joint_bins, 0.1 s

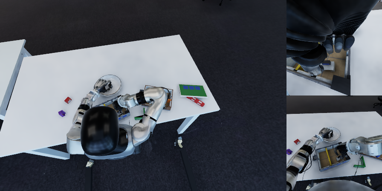R joints -93 -52 101 -38 38 44 11, 213 -16 58, -44 4 -90, -77 -53 35, 27, tips -12 -77 134, -12 -117 132, 0 -81 80, 14 -82 76, 29 -85 72. L joints -41 17 -26 54 53 -25 14, 430 46 26, 34 -49 -80, 77 -34 54, 34, tips -7 70 135, -10 116 133, 0 80 79, 14 84 74, 31 84 74. Camera -142 -125 831, 50 -6 -87, -14 -99 0

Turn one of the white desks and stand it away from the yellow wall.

129 128 129 128 127 128 126 87 128 128 128 128 128 128 128 128 128 128 128 128 128 128 128 128 128 128 128 128 128 128 111 128 128 128 128 128 128 128 128 128 128 128 128 128 128 128
